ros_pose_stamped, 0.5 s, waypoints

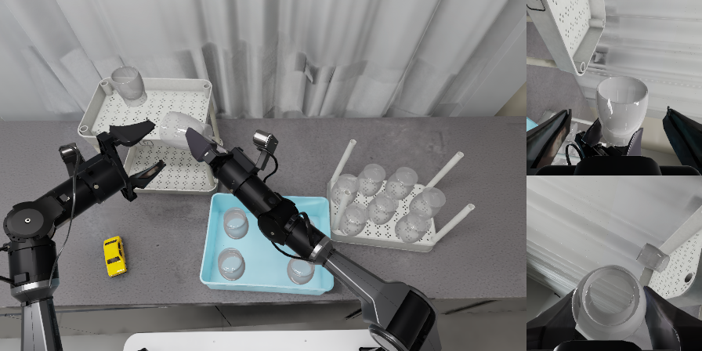R 388 114 365, 71 68 17, 42 -22 -88, 60. L 365 195 369, 77 -61 -18, 20 -4 98, 93. Camera 1 -8 852, 52 -1 -85, -2 -100 0
right_pose: {position: {x: 0.3878, y: 0.1135, z: 0.3645}, orientation: {x: -0.634, y: 0.108, z: -0.456, w: 0.615}}
right_gripper: {position: 0.0601}
left_pose: {position: {x: 0.3649, y: 0.1954, z: 0.3686}, orientation: {x: 0.675, y: 0.366, z: 0.252, w: 0.588}}
left_gripper: {position: 0.0928}

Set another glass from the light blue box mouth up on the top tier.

right_pose: {position: {x: 0.3890, y: 0.1144, z: 0.3606}, orientation: {x: -0.637, y: 0.109, z: -0.454, w: 0.613}}
right_gripper: {position: 0.0495}
left_pose: {position: {x: 0.3640, y: 0.1946, z: 0.3687}, orientation: {x: 0.677, y: 0.364, z: 0.252, w: 0.588}}
left_gripper: {position: 0.0939}
